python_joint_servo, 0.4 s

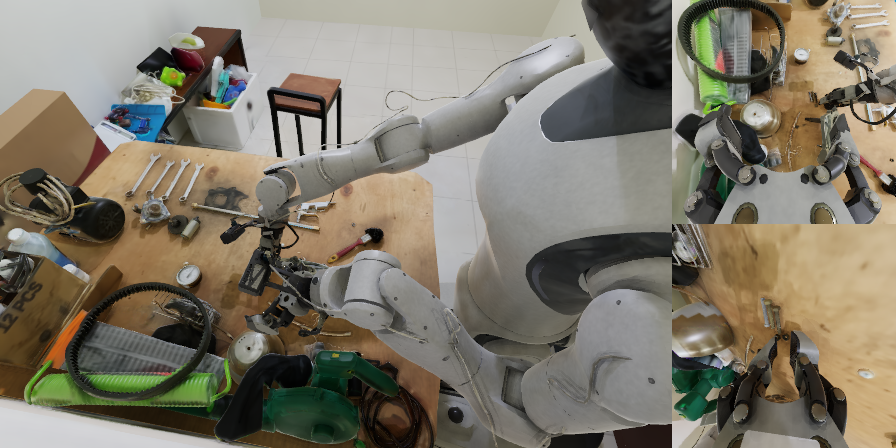R joints -27 -90 48 -26 -22 10 60, 555 -12 20, 13 51 -85, -2 -86 -51, 17. L joints 81 -89 -72 -123 95 12 -67, 479 137 228, 83 -8 -56, -9 -100 1, 120. Camera 304 355 812, 9 -57 -82, -99 -15 0
right.servo_j([-0.464, -1.579, 0.829, -0.446, -0.376, 0.168, 1.039])
right.gripper.move(0.017)
left.servo_j([1.411, -1.559, -1.257, -2.140, 1.655, 0.202, -1.162])
left.gripper.move(0.120)

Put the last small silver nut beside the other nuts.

right.servo_j([-0.514, -1.485, 0.833, -0.634, -0.374, 0.239, 1.104])
right.gripper.move(0.015)
left.gripper.move(0.121)
